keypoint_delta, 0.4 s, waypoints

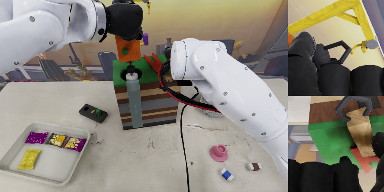R 68 373 477, -39 89 24, -50 1 -86, 37, tips -37 -121 208, -22 -158 206, -30 -119 117, -5 -123 123, 0 -119 94. L -60 213 489, -15 50 86, 98 -1 18, 26, tips -5 123 219, 0 151 207, -11 112 130, -3 124 111, 16 121 105. Camera 673, -3 72 69, 100 4 0

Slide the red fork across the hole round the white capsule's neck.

R530508516500501503496500495t501500500i500501500 L500500500475500495526500505t500500500i500500500
